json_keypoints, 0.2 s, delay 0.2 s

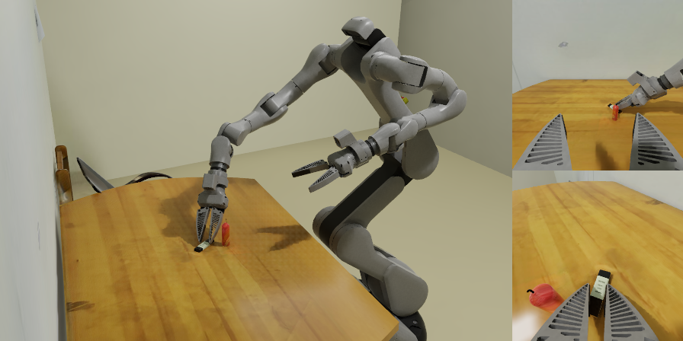R 643 154 26, 36 59 -72, 85 -52 0, 26. L 342 256 227, 94 -1 -35, -1 -100 2, 119. Camera 1023 1686 839, -32 -88 -34, -94 34 0
{"right": {"points": [599.1, 83.1, 112.3, 623.4, 165.5, 25.4, 662.3, 141.6, 25.6]}, "left": {"points": [229.3, 257.4, 268.8, 341.3, 186.4, 228.2, 342.2, 325.5, 225.8]}}

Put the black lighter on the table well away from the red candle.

{"right": {"points": [600.6, 82.3, 108.3, 619.3, 168.1, 21.4, 669.1, 137.5, 21.7]}, "left": {"points": [229.3, 257.4, 268.8, 341.3, 186.5, 228.2, 342.2, 325.3, 225.8]}}
